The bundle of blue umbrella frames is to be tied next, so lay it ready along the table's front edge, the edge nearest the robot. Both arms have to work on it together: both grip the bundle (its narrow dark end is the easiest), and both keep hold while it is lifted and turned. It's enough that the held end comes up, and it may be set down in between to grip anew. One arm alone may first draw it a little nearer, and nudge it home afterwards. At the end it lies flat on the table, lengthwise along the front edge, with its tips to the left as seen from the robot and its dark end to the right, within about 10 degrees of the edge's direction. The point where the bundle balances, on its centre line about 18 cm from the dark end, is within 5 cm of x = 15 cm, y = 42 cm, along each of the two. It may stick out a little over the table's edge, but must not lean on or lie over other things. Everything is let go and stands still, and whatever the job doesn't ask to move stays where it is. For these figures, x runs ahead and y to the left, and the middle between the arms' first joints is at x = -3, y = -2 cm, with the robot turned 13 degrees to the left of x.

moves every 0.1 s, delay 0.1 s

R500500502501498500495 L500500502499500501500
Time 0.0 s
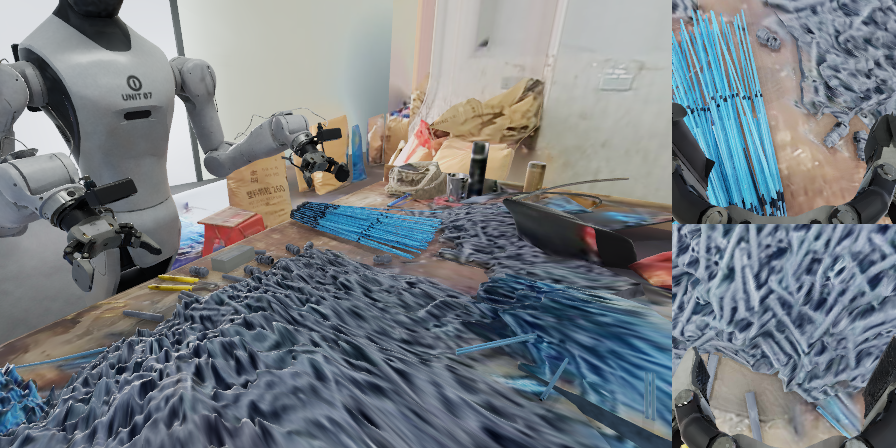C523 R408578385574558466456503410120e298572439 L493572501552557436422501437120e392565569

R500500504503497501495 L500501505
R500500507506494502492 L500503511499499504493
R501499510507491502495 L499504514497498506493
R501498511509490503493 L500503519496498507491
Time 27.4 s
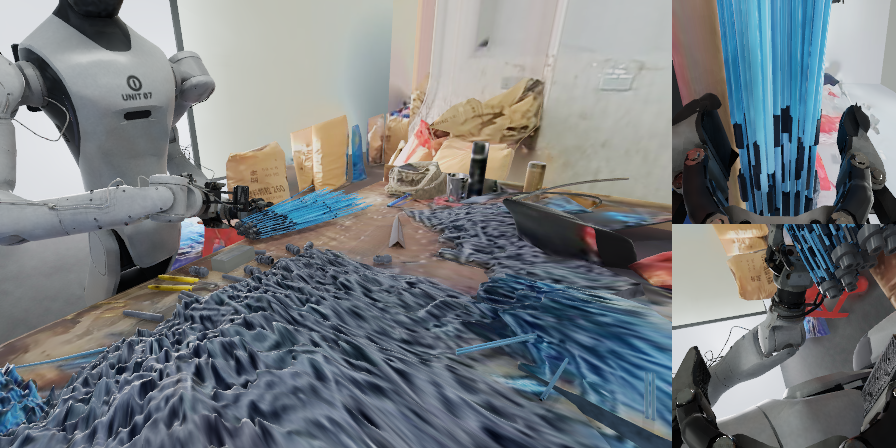C523 R414585496521538590498592462119e327563414 L441611539596510476510401498084e335543576

R500502498
R500502498
R500501498
L496500502500501500500
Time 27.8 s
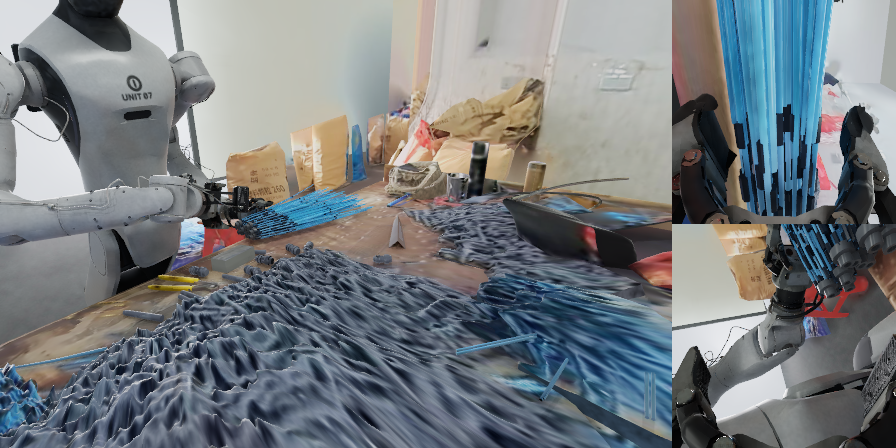C523 R414585496521538590498592462119e327563414 L441611539596510476510400498086e335543577

L492500504500502501500
L485501509501504502500
L480500512501506502500
L478500515501506502491
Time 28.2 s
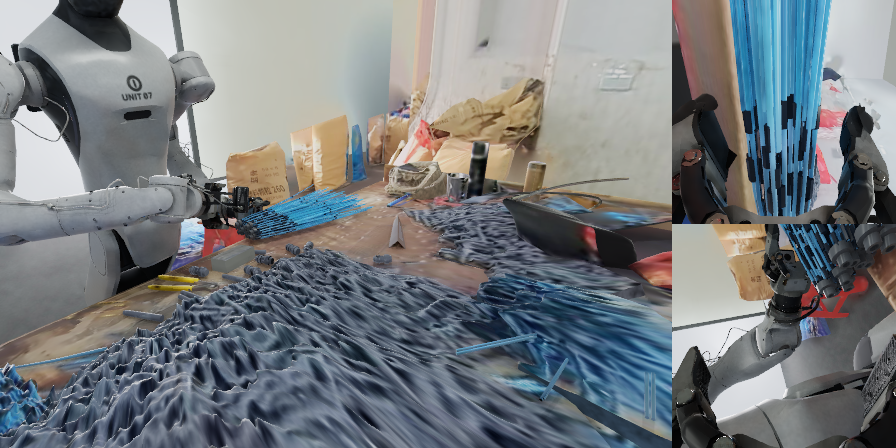C523 R414585496521538590497592462119e327563414 L436611542595512471512401497086e334539580

L478500515501506502491
L486501510501504502494
L491501510501504502474
L492500511500504501474
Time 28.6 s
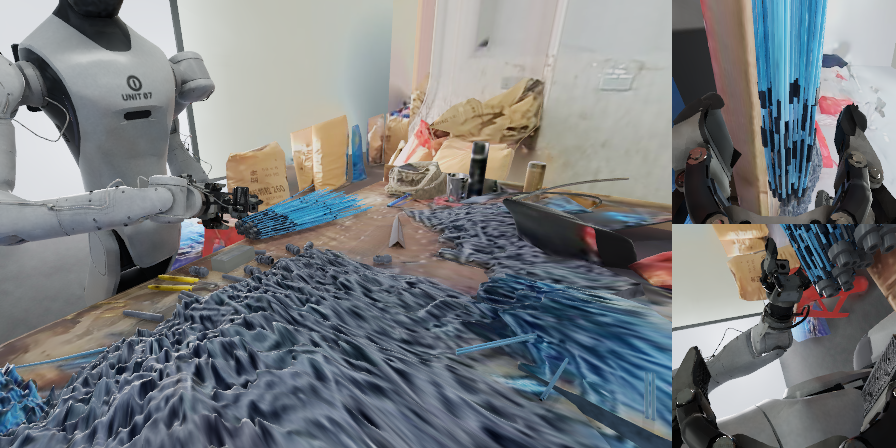C523 R414585496521538590497592462119e327563414 L429611546592515465514401496069e334534586

L494500509501503500484e498495502
L498501509501502500473e499497500
L502500512501502500475
L502500510501502500485
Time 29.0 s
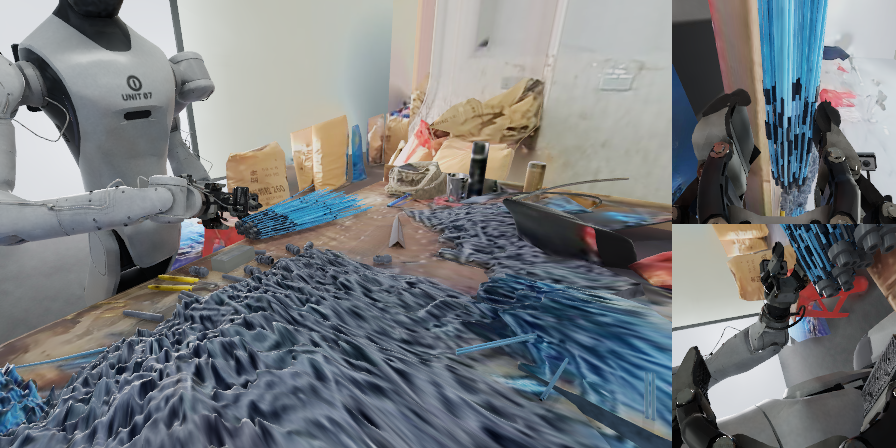C523 R414585496521538590497592462119e327563414 L428611550591515462515401495037e334532588

L501500508501502500485
L500500507500502501487
L501500508500502501492e498499499
L501500507e496501495
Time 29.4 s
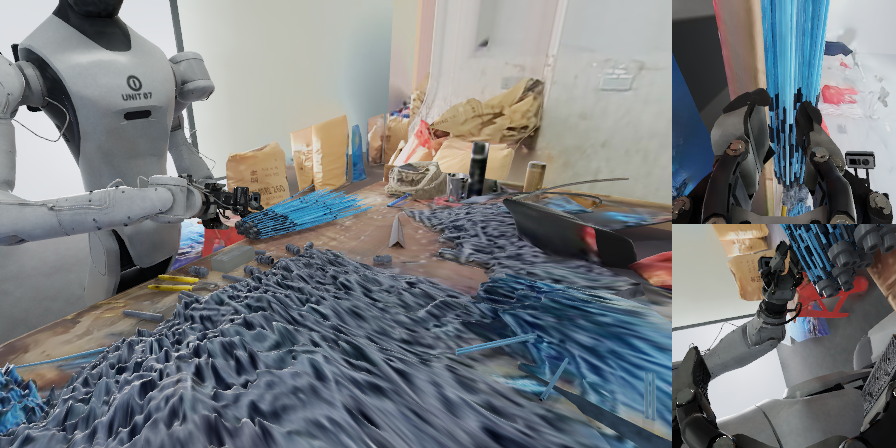C523 R414585496521538590497592462119e327563414 L428611553589516458515401494017e336531591

L502500508
L502500506501501500500
L501500504
L501500503
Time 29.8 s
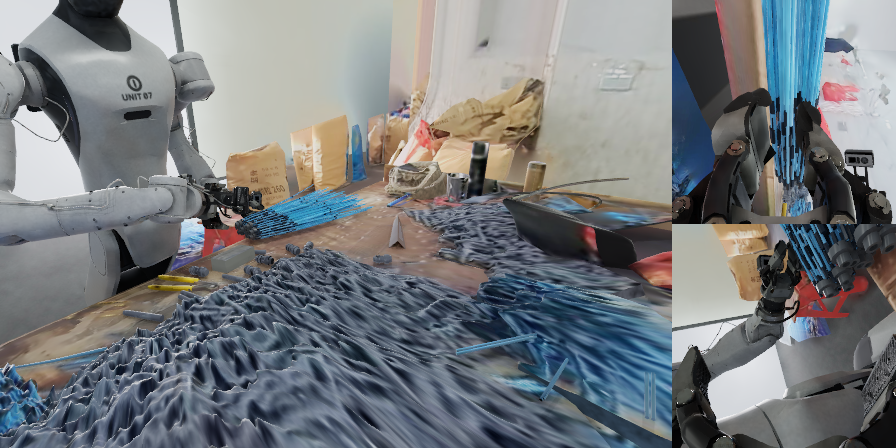C523 R414585496521538590497592462119e327563414 L428611555589517458516401494017e335531590

Le498501496
Le498501496
hold
hold
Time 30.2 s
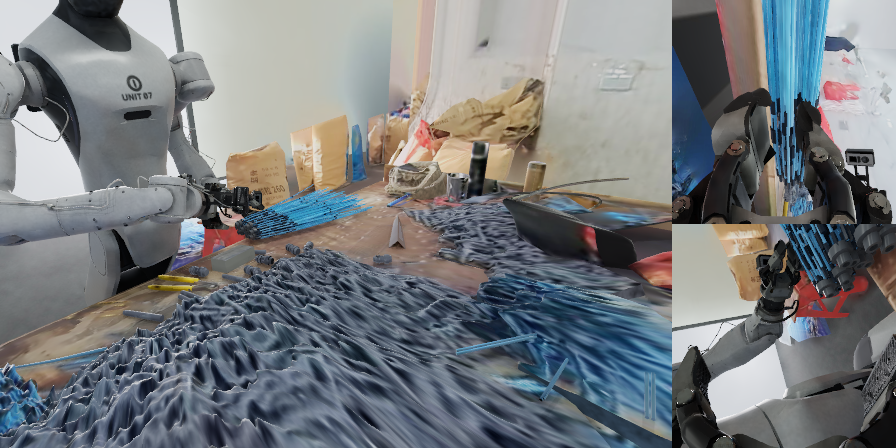C523 R414585496521538590497592462119e327563414 L428611555589517458516401493017e335531590

hold
hold
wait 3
L503500499
L506500499
